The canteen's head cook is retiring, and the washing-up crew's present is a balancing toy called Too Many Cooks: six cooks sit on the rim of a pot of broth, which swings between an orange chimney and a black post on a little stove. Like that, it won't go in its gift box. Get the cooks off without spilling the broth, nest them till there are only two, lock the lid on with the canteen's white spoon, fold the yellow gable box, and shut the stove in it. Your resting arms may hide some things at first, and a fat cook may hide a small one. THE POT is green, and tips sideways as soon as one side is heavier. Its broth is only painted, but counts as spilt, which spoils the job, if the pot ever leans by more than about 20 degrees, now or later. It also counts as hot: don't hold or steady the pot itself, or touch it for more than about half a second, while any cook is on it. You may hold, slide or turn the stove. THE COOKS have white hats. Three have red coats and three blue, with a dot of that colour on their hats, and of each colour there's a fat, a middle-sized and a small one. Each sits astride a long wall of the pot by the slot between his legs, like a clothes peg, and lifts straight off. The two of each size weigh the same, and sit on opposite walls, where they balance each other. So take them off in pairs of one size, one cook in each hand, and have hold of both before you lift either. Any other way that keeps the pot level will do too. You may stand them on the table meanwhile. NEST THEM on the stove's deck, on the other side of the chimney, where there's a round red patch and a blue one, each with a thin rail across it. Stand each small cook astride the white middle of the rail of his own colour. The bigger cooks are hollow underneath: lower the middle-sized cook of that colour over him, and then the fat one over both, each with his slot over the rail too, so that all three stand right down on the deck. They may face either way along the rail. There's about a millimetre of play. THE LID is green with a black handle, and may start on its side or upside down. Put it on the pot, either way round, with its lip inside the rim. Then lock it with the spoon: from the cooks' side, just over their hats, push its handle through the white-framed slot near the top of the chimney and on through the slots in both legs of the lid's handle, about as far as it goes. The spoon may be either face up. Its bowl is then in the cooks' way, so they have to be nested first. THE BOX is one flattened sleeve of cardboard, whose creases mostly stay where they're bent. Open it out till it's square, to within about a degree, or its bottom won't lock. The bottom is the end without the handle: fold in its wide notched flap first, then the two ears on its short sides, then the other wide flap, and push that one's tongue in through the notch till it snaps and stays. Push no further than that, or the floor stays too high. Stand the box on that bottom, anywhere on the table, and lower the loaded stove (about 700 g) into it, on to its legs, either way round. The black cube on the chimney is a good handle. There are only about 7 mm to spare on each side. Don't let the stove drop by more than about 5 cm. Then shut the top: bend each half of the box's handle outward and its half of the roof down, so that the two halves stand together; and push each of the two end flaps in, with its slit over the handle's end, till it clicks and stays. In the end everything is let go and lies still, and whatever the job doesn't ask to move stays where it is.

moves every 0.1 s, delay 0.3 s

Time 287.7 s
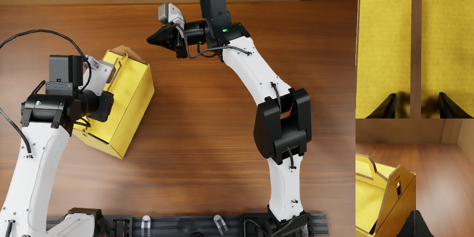C572 R477673363403525500500502600000 L451682323517589543592500462037

R487507495
R487508495
R487509495497501499500 L499498501502500500483
R488510495497501499500 L499498501502500500483
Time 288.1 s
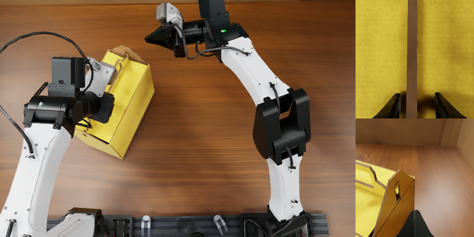C572 R475672363403524500500501600000 L451683323517589543593501462033

R488512495496501498500 L499496501502500500476
R488511495496501498500 L500495501501500500484
R488510495497501498500 L501495501
R488509495497501498500 L502496502
